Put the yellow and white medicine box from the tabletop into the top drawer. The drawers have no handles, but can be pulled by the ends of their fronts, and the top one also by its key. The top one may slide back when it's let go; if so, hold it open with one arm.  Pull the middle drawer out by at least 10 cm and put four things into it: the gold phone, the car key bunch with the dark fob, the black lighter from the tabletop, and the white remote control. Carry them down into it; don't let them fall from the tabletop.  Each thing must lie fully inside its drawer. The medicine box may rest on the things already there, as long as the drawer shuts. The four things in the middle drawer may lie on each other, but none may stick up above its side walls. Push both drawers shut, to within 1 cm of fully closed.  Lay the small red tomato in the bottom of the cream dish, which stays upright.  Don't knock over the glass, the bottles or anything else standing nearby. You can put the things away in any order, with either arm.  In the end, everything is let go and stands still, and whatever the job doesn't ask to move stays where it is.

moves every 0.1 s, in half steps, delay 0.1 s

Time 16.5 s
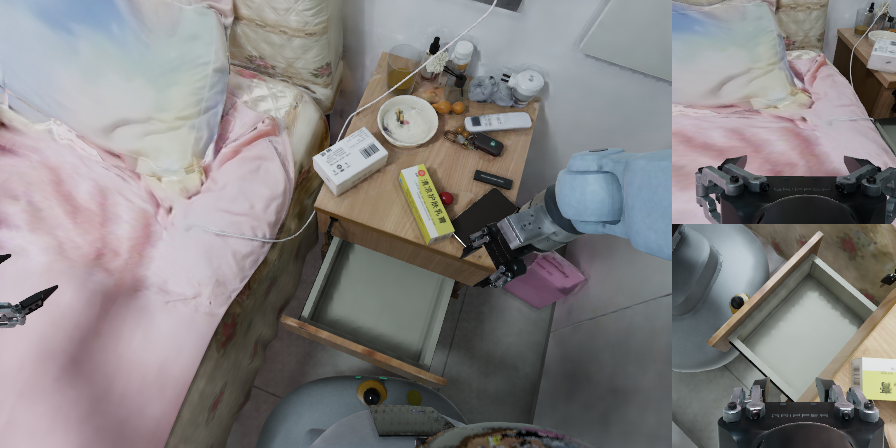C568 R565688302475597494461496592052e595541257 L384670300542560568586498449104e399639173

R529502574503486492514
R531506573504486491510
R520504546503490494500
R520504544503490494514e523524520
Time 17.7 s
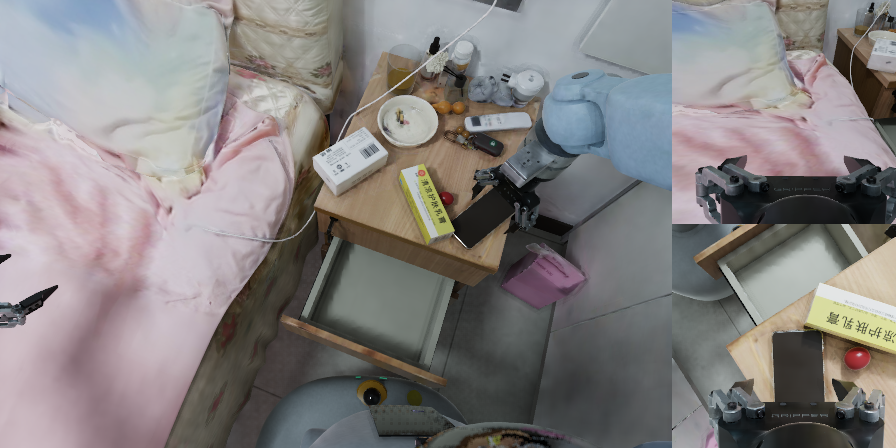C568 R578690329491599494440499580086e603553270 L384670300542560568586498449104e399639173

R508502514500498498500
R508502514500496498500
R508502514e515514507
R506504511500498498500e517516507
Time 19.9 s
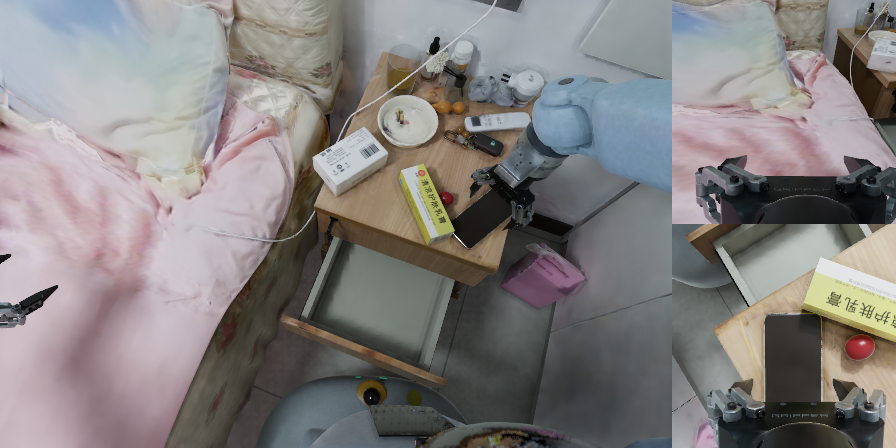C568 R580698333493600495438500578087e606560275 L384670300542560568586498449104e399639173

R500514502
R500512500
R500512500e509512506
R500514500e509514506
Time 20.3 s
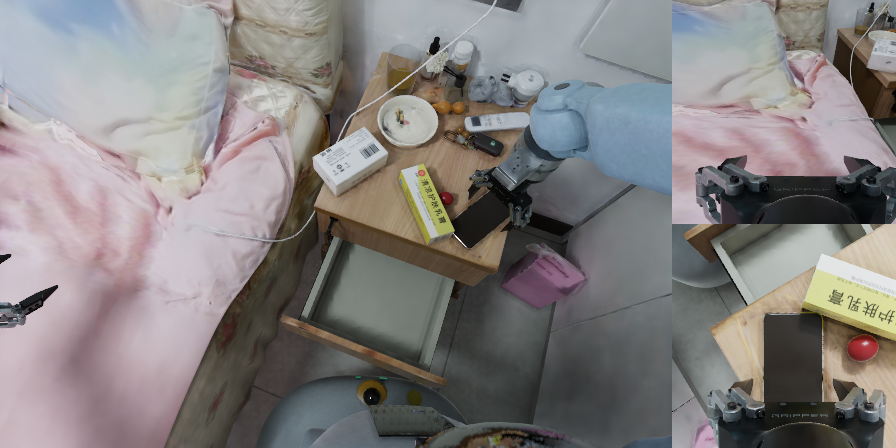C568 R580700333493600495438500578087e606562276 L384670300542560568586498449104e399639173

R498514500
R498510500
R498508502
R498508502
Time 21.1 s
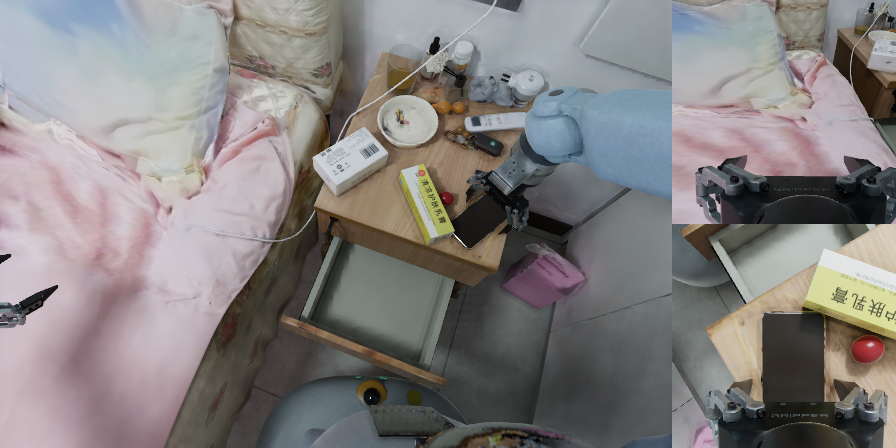C568 R580703333493600495438500578089e607564278 L384670300542560568586498449104e399639173

hold
hold
R500494500500500500483
R500490502500500500483
R500492502500500500460
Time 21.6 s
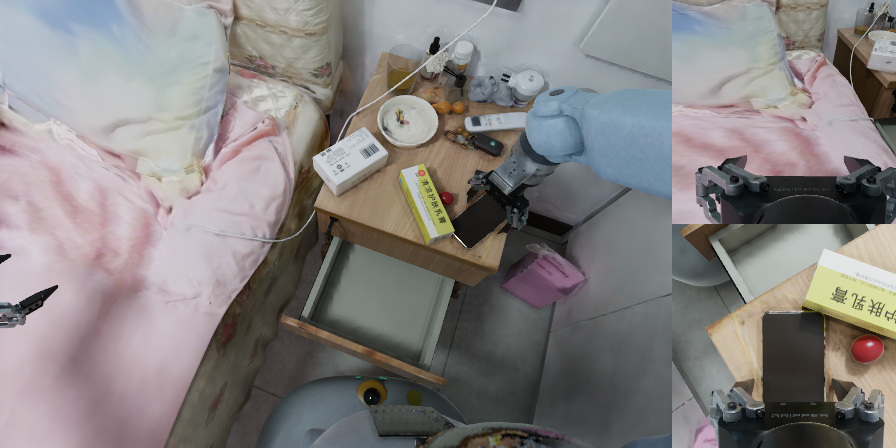C568 R580703333493600495438500578080e607564278 L384670300542560568586498449104e399639173

R498496500500500500460
R498498500500500500460
R498498500500500500460
R498498500500500500460
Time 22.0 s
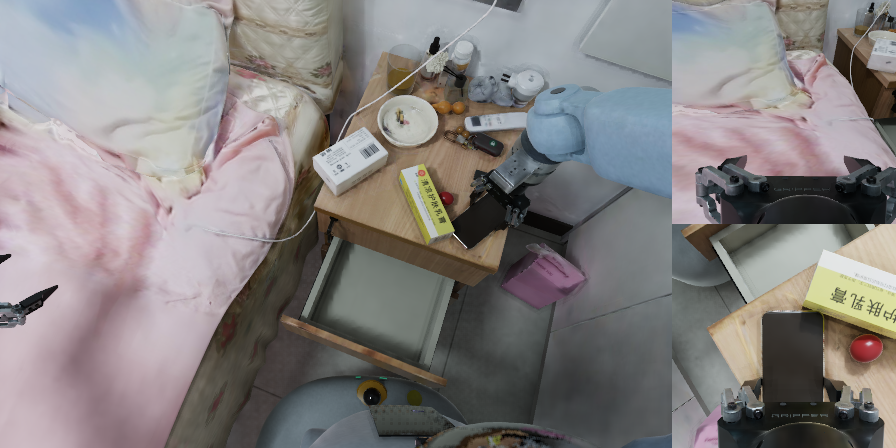C568 R580702333493600495438500579069e607563277 L384670300542560568586498449104e399639173

R500482502
R502468502
R501448504
R501436504
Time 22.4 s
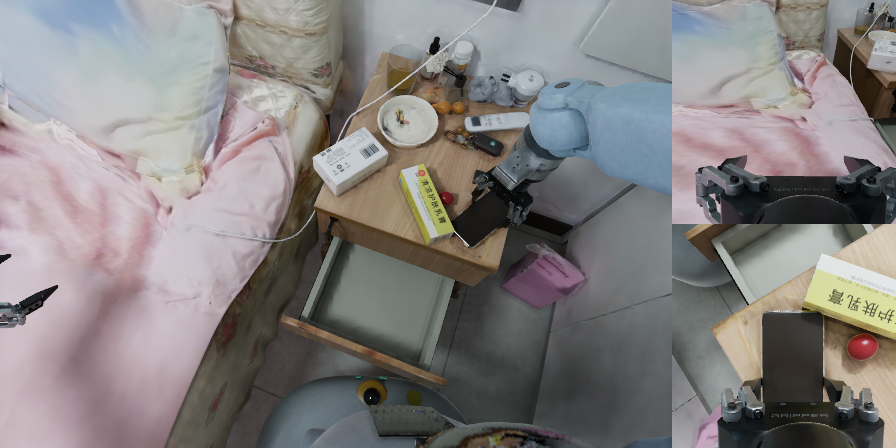C568 R580698333494600494438501579069e607561275 L384670300542560568586498449104e399639173

R499434506
R499438504
R499464504
R499486506
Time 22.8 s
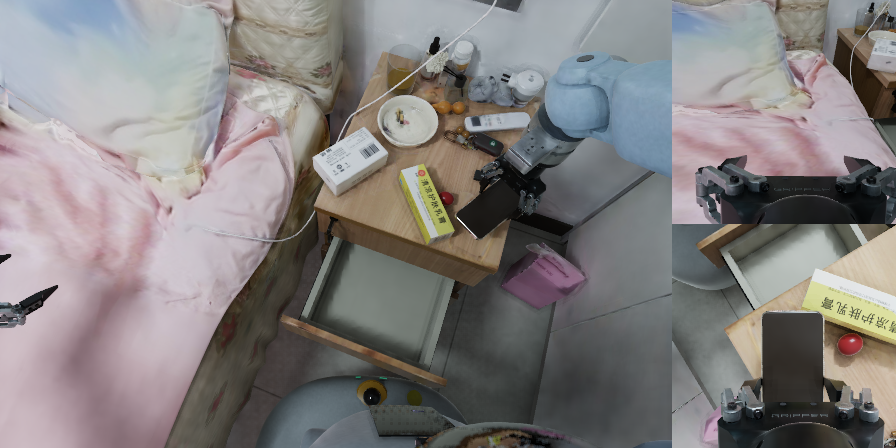C568 R580687333494600494438500579069e608556270 L384670300542560568586498449104e399639173

hold
hold
R484498475502494498490
R469498450505488497490
R473500457502490498490
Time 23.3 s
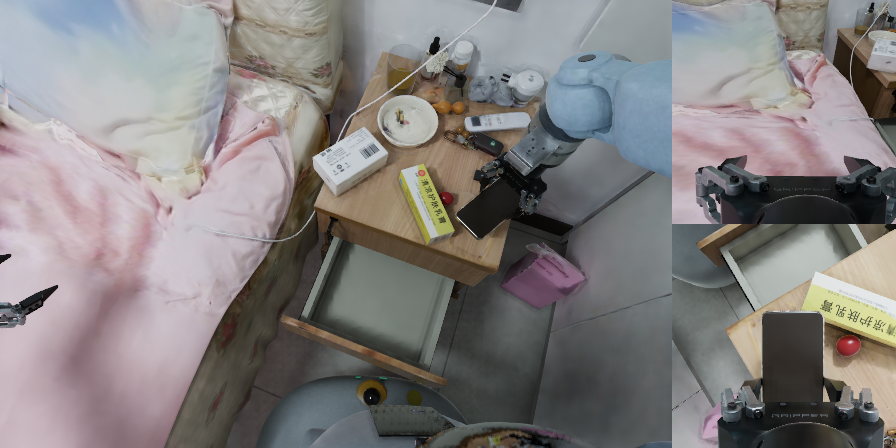C568 R579686331495600496437500577069e608554268 L384670300542560568586498449104e399639173

R471500456503490496490
R469500450507488495490
R456500431505484495490
R471500450503490496490
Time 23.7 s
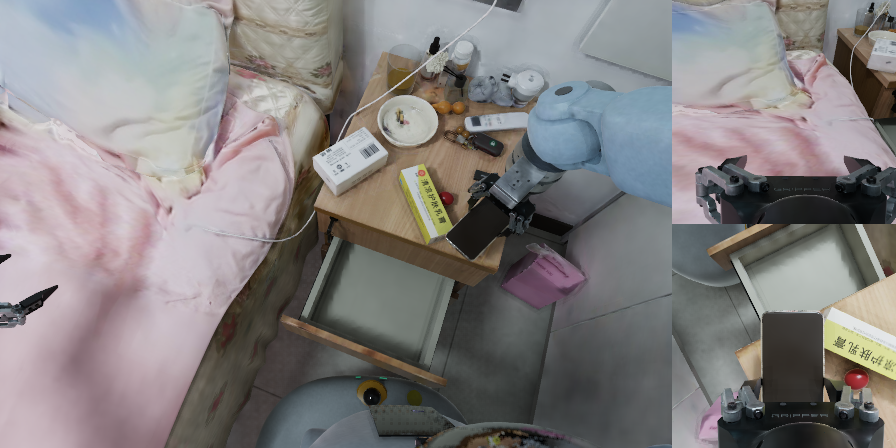C568 R573686322497600499431499572069e606550264 L384670300542560568586498449104e399639173

R472500452503490494490
R469500448507488493490
R458500431505484495490e492482476
R472500450503488496490e505492485
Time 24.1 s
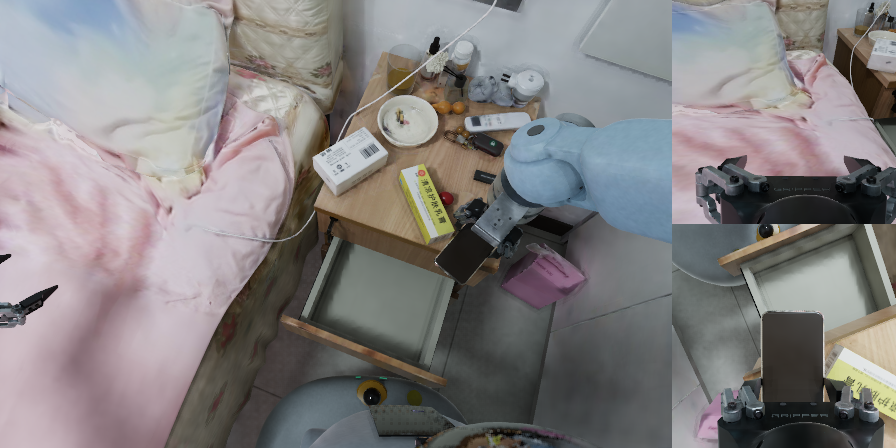C568 R566686312501600503426499567069e603545260 L384670300542560568586498449104e399639173

R470506454503488496490
R465510449505488495490
R455512435505484495490
R472508454503488496490e502502502
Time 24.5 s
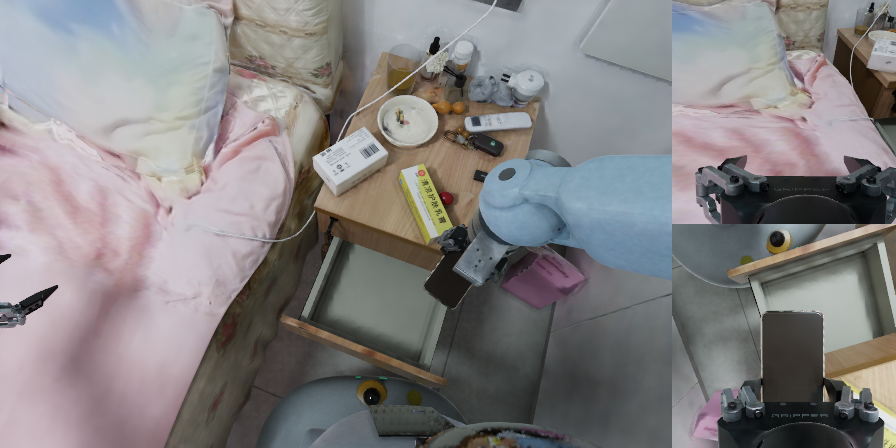C568 R560687302504600506420499560069e601544259 L384670300542560568586498449104e399639173

R474526465500488498490e506518525
R467546470500488500490
R459556460498486500490
R474536473498492498490
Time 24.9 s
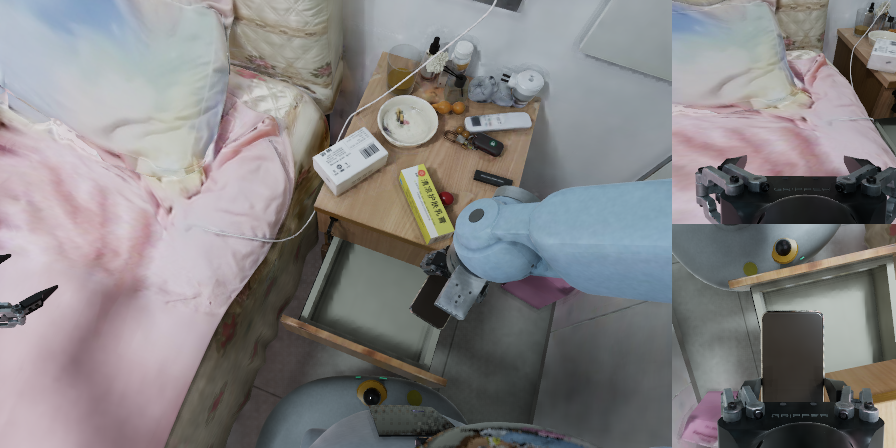C568 R553693295504600508416499554069e599547263 L384670300542560568586498449104e399639173

R480542486498494500490e507544550
R478558500498492502490e514564568
R474572495493492503490
R482548501496496501490
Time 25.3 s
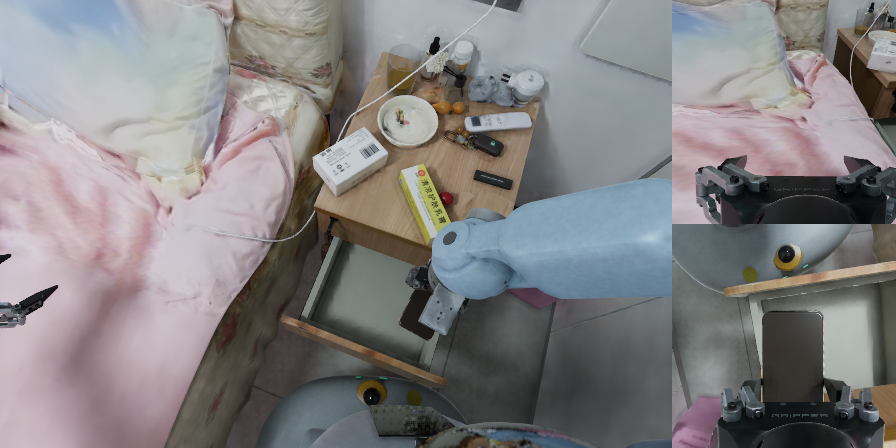C568 R549703293504600507413500549069e597555274 L384670300542560568586498449104e399639173

R485548505496496501490e504554545
R482560511497496504490e509570552
R479574506495496503490
R485550505
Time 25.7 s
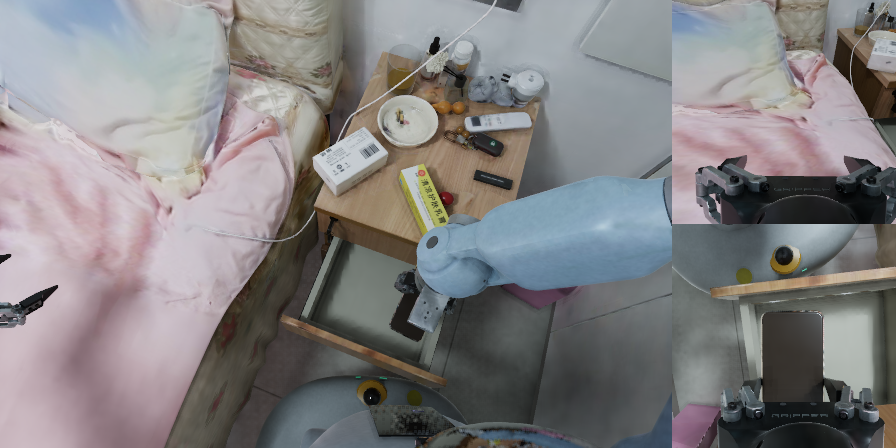C568 R545714294502600504411500545069e596566284 L384670300542560568586498449104e399639173

R487550506496496501490e506560534
R482560509495494503490e511574539
R479572506493496503490
R485548505
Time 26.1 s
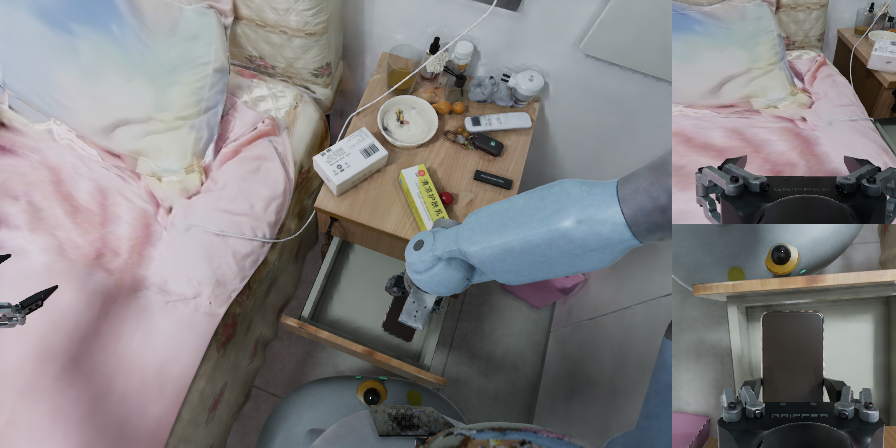C568 R542726295501600501409500542069e596578291 L384670300542560568586498449104e399639173

R484550507498496502490e506562523
R482562509497494504490e510576524
R481574505493496503490
R487548506
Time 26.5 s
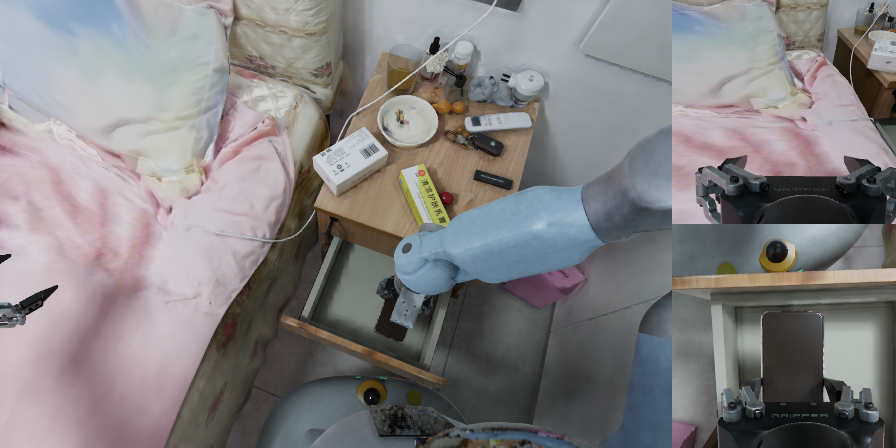C568 R539737296500600499408500539069e595591296 L384670300542560568586498449104e399639173

R491550506e506560511
R491562506500498502490e512576512
R492576499
R494550501
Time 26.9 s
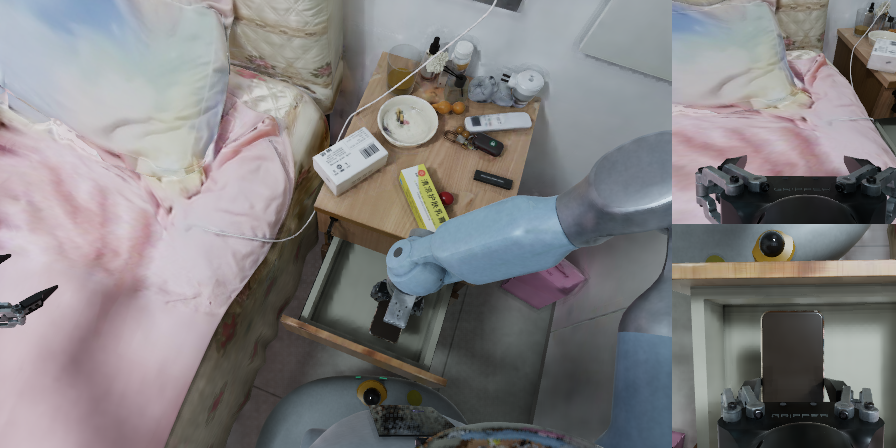C568 R537749297499600498407500537069e595603299 L384670300542560568586498449104e399639173

R496548501
R497552504e512564500
R500554500e517570497
R500542498
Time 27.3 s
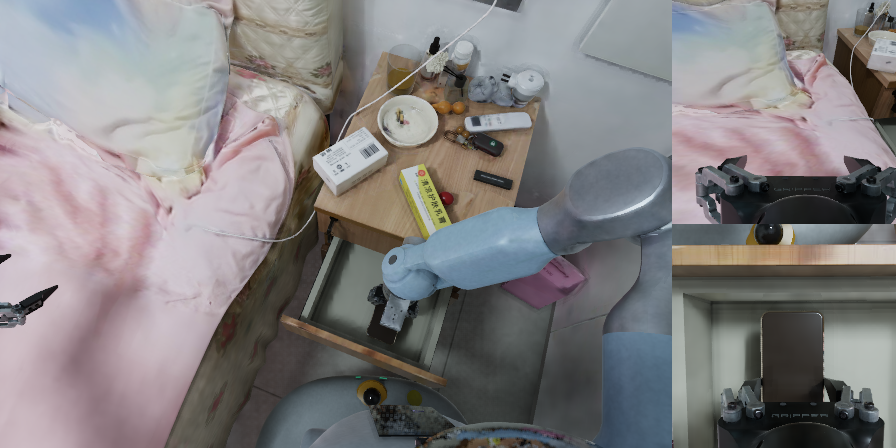C568 R536759297499600498407500536069e594614300 L384670300542560568586498449104e399639173

R498532502
R498526502
R498524500e511534496
R500516500e518530493
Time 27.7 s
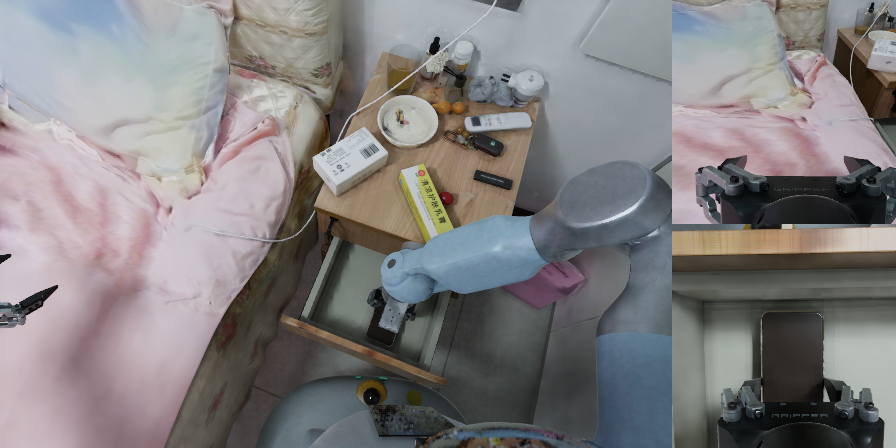C568 R536766297499600497407500537069e595621300 L384670300542560568586498449104e399639173

R500512500
R498512502
R498514502
R498516500
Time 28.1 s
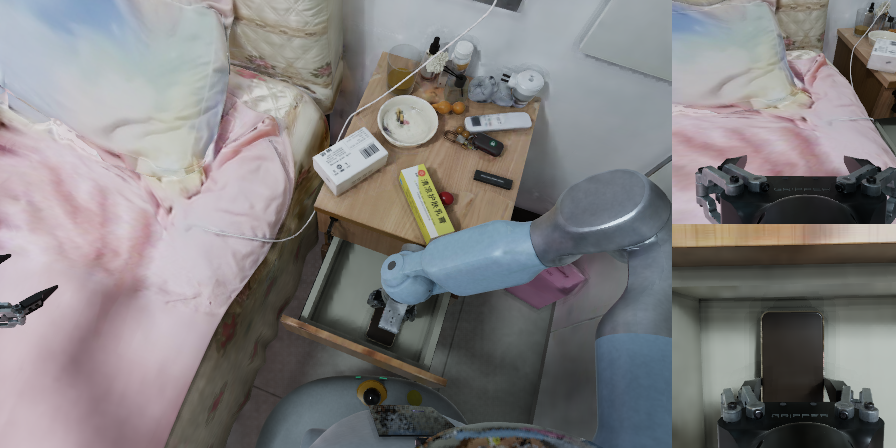C568 R536768297499600497407500538069e596625299 L384670300542560568586498449104e399639173

R498514500
R500508500498498500514e509516496
R498504500498498500514e511514496
R498502500500500502512
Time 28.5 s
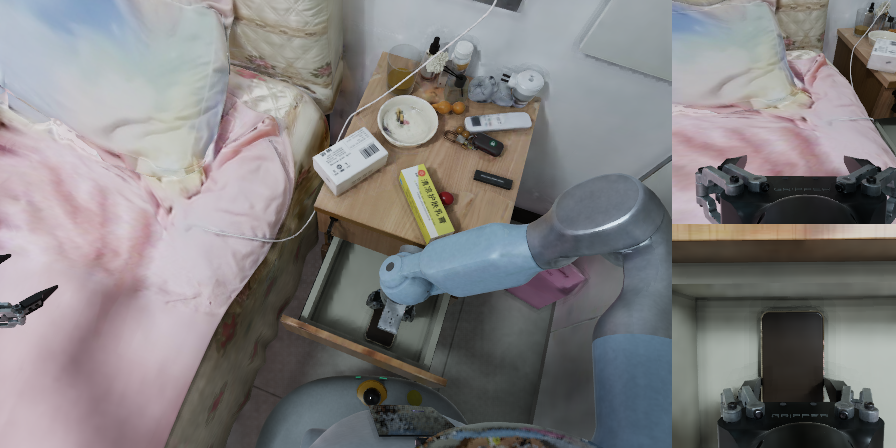C568 R536770298499600497407500537074e596627299 L384670300542560568586498449104e399639173

R500500500500500500505
hold
hold
hold
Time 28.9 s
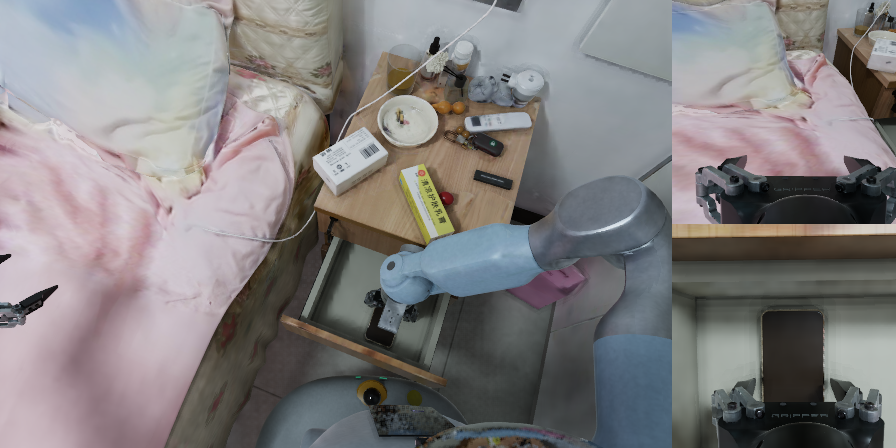C568 R536770298499600497407500537082e598627298 L384670300542560568586498449104e399639173

hold
R498472500
R500444500
R499410506502504502500
R501392504500506502500
R499382504500514502500
